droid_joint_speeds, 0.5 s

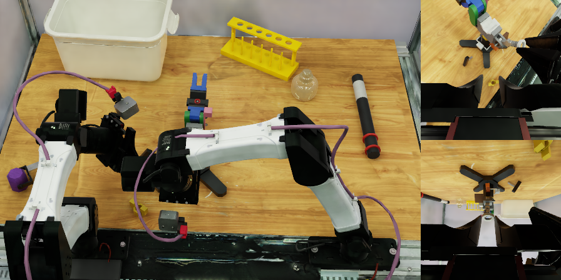R joints 89 118 103 -77 35 -87, 129 79 166, 57 -4 -82, 7 100 0, 29. L joints 0 36 35 -52 46 30, 152 195 158, 42 -71 -56, -76 -62 22, 39. Camera -668 0 1199, 64 2 -77, 3 -100 0

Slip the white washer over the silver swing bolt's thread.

[0.00, 0.00, -0.01, 0.01, 0.00, 0.00, 1.00, 0.00, 0.00, 0.00, 0.00, 0.00, 0.00, 0.56]
